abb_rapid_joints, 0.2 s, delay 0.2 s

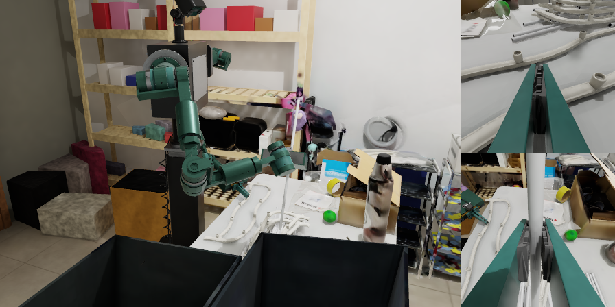R joints -84 42 84 -103 96 63 -58, 456 -228 309, 16 83 -53, 98 -18 1, 10. L joints 101 115 -76 -48 8 -23 22, 264 52 35, 72 -60 -36, -64 -77 0, 0. Torso joints 13. Base. Head -15 58. Camera 437 -1515 821, -15 93 -34, 99 16 0
T_ROB_R: MoveAbsJ [-84.4,42.3,84.1,-103.4,96.3,63.1,-58.2], vmax, fine, tool0;
T_ROB_R: g_MoveTo 10.0;
T_ROB_L: MoveAbsJ [101.2,114.9,-75.7,-48.3,8.2,-22.9,21.6], vmax, fine, tool0;
T_ROB_L: g_MoveTo 0.0;
Set_torso [12.8];
Set_base [0.0,0.0,0.0];
Set_head [-14.9,58.0];

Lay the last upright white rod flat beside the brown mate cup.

T_ROB_R: MoveAbsJ [-78.1,36.1,81.4,-95.4,86.8,73.1,-58.7], vmax, fine, tool0;
T_ROB_R: g_MoveTo 0.0;
T_ROB_L: MoveAbsJ [101.8,115.4,-76.3,-50.2,8.4,-19.3,21.7], vmax, fine, tool0;
Set_head [-14.8,57.9];
